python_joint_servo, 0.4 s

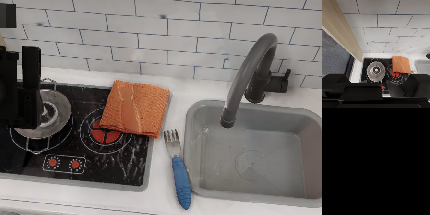R joints 16 81 54 -18 11 11, 361 76 123, 73 0 -68, 0 -100 1, 64. Camera 74 -158 586, 55 5 -83, 10 -100 0
arm.servo_j([0.276, 1.420, 0.949, -0.305, 0.200, 0.186])
arm.gripper.move(0.064)

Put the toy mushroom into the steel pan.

finish()
